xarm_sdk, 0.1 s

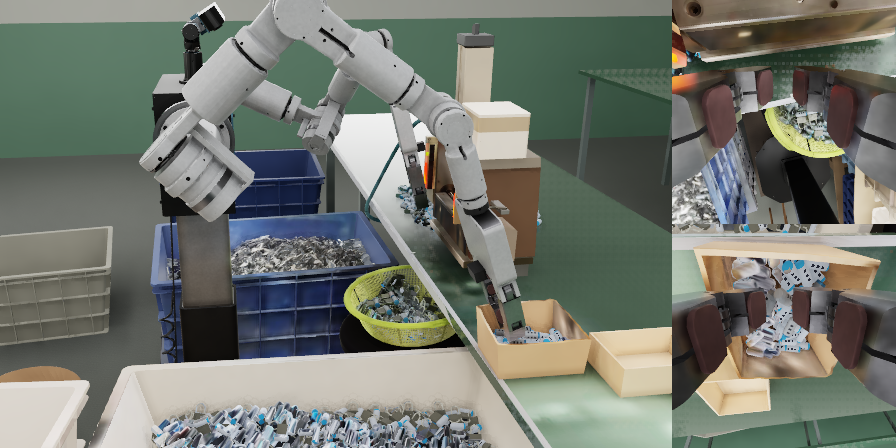R 609 -525 70, 34 9 -94, -1 100 9, 35. L 582 85 129, 23 -17 -96, -19 -97 13, 33. Camera 84 -1769 769, 13 93 -34, 99 -14 0
right.set_servo_cartesian([609.4, -524.8, 70.3, 174.6, 19.6, 178.8])
right.set_gripper_position(291)
left.set_servo_cartesian([582.2, 84.9, 128.7, 172.2, -14.7, -9.2])
left.set_gripper_position(273)

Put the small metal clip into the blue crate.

right.set_servo_cartesian([607.8, -524.9, 84.3, 174.6, 19.5, 178.7])
right.set_gripper_position(307)
left.set_servo_cartesian([582.0, 85.0, 128.8, 172.2, -14.7, -9.2])
left.set_gripper_position(331)
